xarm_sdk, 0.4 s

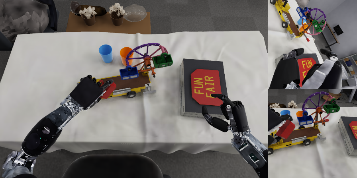R 321 -281 201, 77 61 -21, 51 -38 77, 43, tips 28 8 145, 17 73 142, 2 26 75, -14 30 76, -32 34 79. L 379 76 188, 57 -41 -71, 45 -57 69, 73, tips -16 0 142, -7 95 137, 6 33 70, 22 35 69, 39 39 69. Camera 112 -23 772, 42 0 -91, -1 -100 0
right.set_servo_cartesian([321.1, -281.1, 201.2, 105.5, -37.1, 118.8])
right.set_gripper_position(371)
right.move_thumb(28.3, 8.3, 145.4)
right.move_index(16.9, 73.1, 142.3)
right.move_middle(1.8, 26.4, 74.8)
right.move_ring(-14.4, 29.6, 76.1)
right.move_little(-31.7, 33.7, 78.9)
left.set_servo_cartesian([378.6, 76.5, 187.7, 135.5, -8.1, 46.0])
left.set_gripper_position(590)
left.move_thumb(-16.0, 0.4, 142.5)
left.move_index(-6.7, 94.8, 137.1)
left.move_middle(5.7, 33.1, 69.6)
left.move_ring(22.1, 34.6, 68.6)
left.move_little(38.7, 38.7, 69.4)

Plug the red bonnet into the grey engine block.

right.set_servo_cartesian([321.1, -281.0, 201.3, 105.4, -37.1, 118.8])
right.set_gripper_position(425)
right.move_thumb(28.3, 8.8, 145.4)
right.move_index(16.9, 73.0, 142.3)
right.move_middle(1.8, 26.4, 74.7)
left.set_servo_cartesian([387.2, 100.7, 194.4, 137.4, 2.8, 46.6])
left.set_gripper_position(218)
left.move_thumb(-16.0, 0.3, 142.5)
left.move_index(-6.7, 94.6, 137.1)
